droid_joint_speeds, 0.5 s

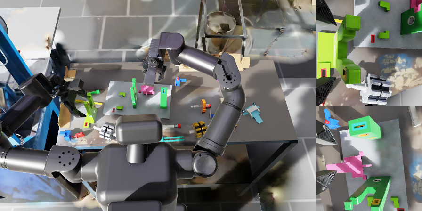R joints 60 -150 -72 -89 -7 -21 76, 506 -59 191, 22 5 -97, 22 97 10, 49. L joints -95 81 -96 -110 31 17 -73, 396 278 77, -6 -49 -87, -99 11 0, 91. Camera -323 -65 1276, 52 -1 -85, -2 -100 0

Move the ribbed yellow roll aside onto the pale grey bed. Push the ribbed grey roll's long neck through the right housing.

[-0.06, 0.54, 0.03, -0.54, -0.13, 0.31, -0.06, 0.40, -0.17, 0.05, 0.12, 0.08, 0.02, 0.02, -0.30, 0.11]
